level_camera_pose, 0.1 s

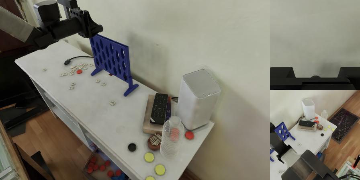R -171 289 690, 69 3 72, 72 5 -69, 27. Camera 585, -3 69 72, 100 5 0
R457572423569503572572505431027

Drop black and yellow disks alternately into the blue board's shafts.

R456572427566494575575500434020
